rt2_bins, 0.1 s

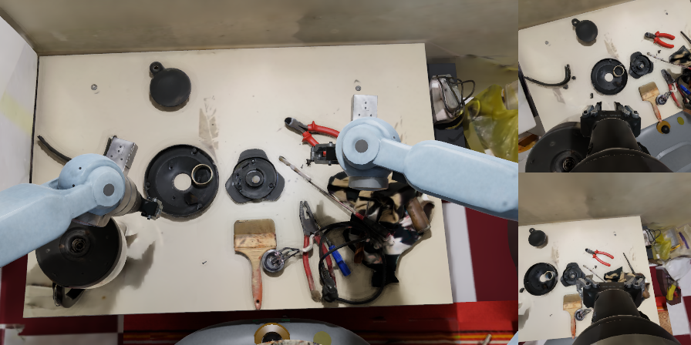R 461 -159 158, 24 -2 -97, -9 -100 0, 95. L 383 223 105, 8 -14 -99, -36 -93 10, 36. Camera 107 19 1343, 27 -1 -96, -4 -100 0

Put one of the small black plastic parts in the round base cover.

0 128 120 131 127 126 129 0 131 130 121 131 131 127 177
